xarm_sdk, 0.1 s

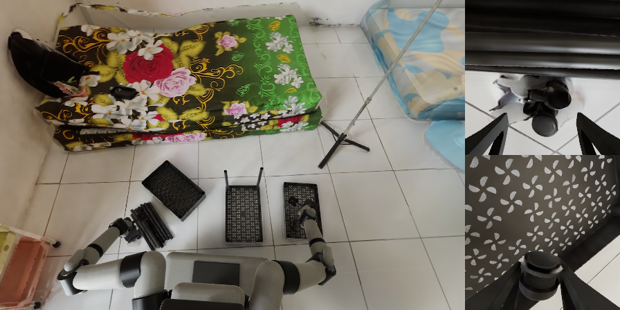R 465 -458 67, 35 -22 -91, 79 -45 42, 36. L 283 451 59, 1 1 -100, -70 -71 -2, 63. Camera 43 -50 1379, 49 1 -87, 6 -100 2
right.set_servo_cartesian([464.9, -457.9, 67.3, 155.2, 0.9, 59.7])
right.set_gripper_position(336)
left.set_servo_cartesian([283.1, 451.2, 59.2, -179.0, 0.2, -44.6])
left.set_gripper_position(595)

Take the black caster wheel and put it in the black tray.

right.set_servo_cartesian([466.4, -452.3, 40.6, 155.5, 0.3, 60.1])
right.set_gripper_position(0)
left.set_servo_cartesian([280.5, 444.1, 29.4, -179.7, 0.0, -44.6])
left.set_gripper_position(604)
